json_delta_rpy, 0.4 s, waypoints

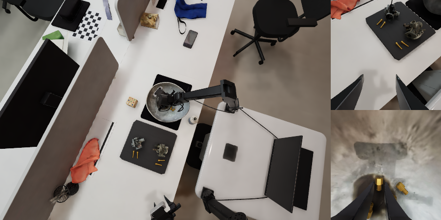R 480 -185 30, 48 -14 -87, -32 -95 -2, 22. L 286 377 168, 54 -39 -74, -58 -81 0, 59. Camera 378 61 967, 6 -19 -98, -94 -34 1

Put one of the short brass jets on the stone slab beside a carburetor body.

{"right": {"position": {"x": 6.4, "y": -1.2, "z": -8.2}, "rotation": {"roll": 0.1, "pitch": -0.2, "yaw": 0.0}, "grip": 0.26}, "left": {"position": {"x": 0.1, "y": 0.0, "z": 0.2}, "rotation": {"roll": 0.0, "pitch": 0.1, "yaw": 0.0}, "grip": 0.69}}
